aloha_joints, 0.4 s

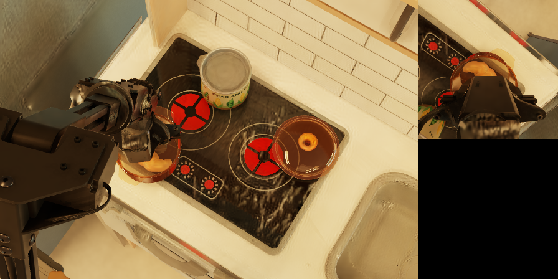R joints 21 25 34 0 28 160, 261 100 35, 2 1 -100, -65 76 -1, 33. Camera 92 -125 839, 26 19 -95, 59 -81 0
[0.367, 0.434, 0.596, 0.002, 0.488, 2.787, 0.59]

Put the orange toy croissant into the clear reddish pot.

[0.365, 0.464, 0.593, 0.003, 0.464, 2.783, 0.84]
